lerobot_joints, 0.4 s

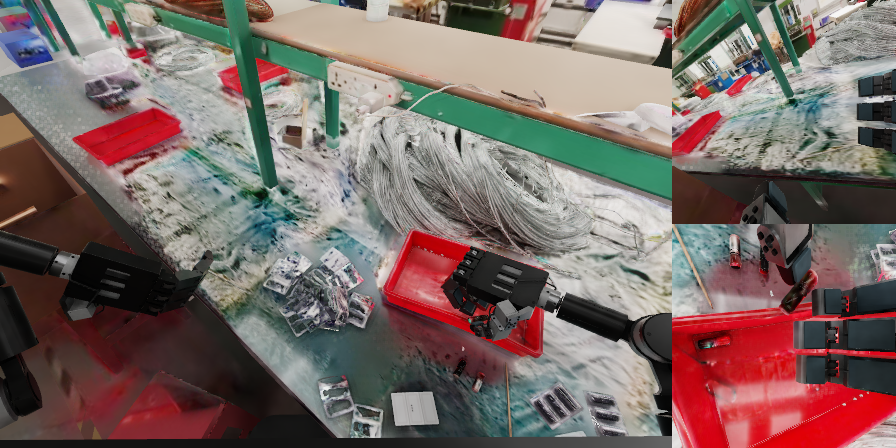R joints 77 -68 -61 -114 -100 -59 119, 387 -298 95, -13 -11 -99, -97 -19 15, 6, tips -110 -72 125, -97 -94 110, -62 -98 112, -40 -117 107. L joints -87 -54 -149 113 -93 -131 -48, 464 420 198, 89 31 -35, 31 -95 -5, 114, tips -111 41 144, -161 174 130, -136 197 129, -109 215 122. Torso joints 29. Base. Camera 41 -2 768, 69 1 -72, 0 -100 -1
{"right_j1.pos": 77.3, "right_j2.pos": -67.9, "right_j3.pos": -60.7, "right_j4.pos": -113.7, "right_j5.pos": -100.4, "right_j6.pos": -59.0, "right_j7.pos": 118.7, "right_grip.pos": 5, "right_thumb_x.pos": -110.2, "right_thumb_y.pos": -71.6, "right_thumb_z.pos": 125.4, "right_index_x.pos": -96.5, "right_index_y.pos": -93.6, "right_index_z.pos": 110.1, "right_middle_x.pos": -61.7, "right_middle_y.pos": -97.8, "right_middle_z.pos": 111.7, "right_ring_x.pos": -40.2, "right_ring_y.pos": -117.1, "right_ring_z.pos": 107.4, "left_j1.pos": -86.5, "left_j2.pos": -54.5, "left_j3.pos": -149.1, "left_j4.pos": 113.0, "left_j5.pos": -93.4, "left_j6.pos": -131.5, "left_j7.pos": -48.3, "left_grip.pos": 100, "left_thumb_x.pos": -111.4, "left_thumb_y.pos": 41.4, "left_thumb_z.pos": 144.1, "left_index_x.pos": -160.7, "left_index_y.pos": 174.1, "left_index_z.pos": 129.9, "left_middle_x.pos": -136.0, "left_middle_y.pos": 196.8, "left_middle_z.pos": 129.3, "left_ring_x.pos": -108.7, "left_ring_y.pos": 214.8, "left_ring_z.pos": 121.7, "t1.pos": 28.6, "forward.pos": 0.0, "left.pos": 0.0, "turn_left.pos": 0.0}

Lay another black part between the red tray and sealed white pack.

{"right_j1.pos": 87.4, "right_j2.pos": -59.9, "right_j3.pos": -70.7, "right_j4.pos": -105.9, "right_j5.pos": -88.3, "right_j6.pos": -72.8, "right_j7.pos": 113.4, "right_grip.pos": 7, "right_thumb_x.pos": -110.2, "right_thumb_y.pos": -71.6, "right_thumb_z.pos": 125.3, "right_index_x.pos": -96.3, "right_index_y.pos": -93.5, "right_index_z.pos": 111.8, "right_middle_x.pos": -63.4, "right_middle_y.pos": -100.3, "right_middle_z.pos": 114.0, "right_ring_x.pos": -42.0, "right_ring_y.pos": -119.9, "right_ring_z.pos": 109.4, "left_j1.pos": -86.5, "left_j2.pos": -54.5, "left_j3.pos": -149.1, "left_j4.pos": 113.0, "left_j5.pos": -93.4, "left_j6.pos": -131.5, "left_j7.pos": -48.3, "left_grip.pos": 100, "left_thumb_x.pos": -111.5, "left_thumb_y.pos": 41.5, "left_thumb_z.pos": 144.0, "left_index_x.pos": -160.5, "left_index_y.pos": 173.9, "left_index_z.pos": 130.0, "left_middle_x.pos": -135.4, "left_middle_y.pos": 196.1, "left_middle_z.pos": 129.7, "left_ring_x.pos": -108.7, "left_ring_y.pos": 214.7, "left_ring_z.pos": 121.7, "t1.pos": 28.6, "forward.pos": 0.0, "left.pos": -0.1, "turn_left.pos": 0.0}
